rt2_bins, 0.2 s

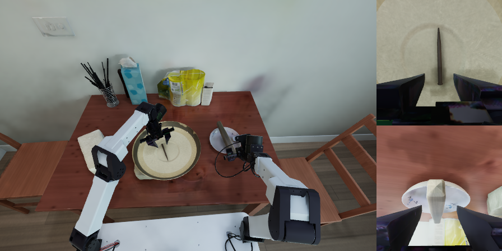R 357 -316 92, 64 14 -75, -21 98 1, 53. L 406 45 101, -6 -15 -99, -30 95 -13, 45. Camera -71 -67 831, 63 -3 -77, -5 -100 0

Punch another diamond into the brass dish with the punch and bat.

0 128 128 128 128 128 128 97 129 128 128 128 128 128 123
